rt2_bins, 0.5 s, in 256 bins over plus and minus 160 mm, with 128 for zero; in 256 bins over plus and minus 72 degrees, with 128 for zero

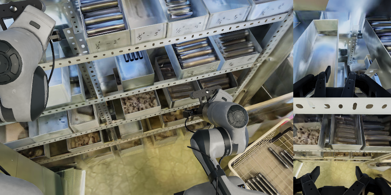R 352 -351 214, 51 3 -86, 2 -100 -2, 89. L 518 154 648, 78 1 -63, 0 -100 -2, 44. Camera -39 -18 1182, 46 -12 -88, -26 -97 0

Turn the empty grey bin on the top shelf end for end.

0 128 128 128 128 128 128 0 128 128 128 128 128 128 250
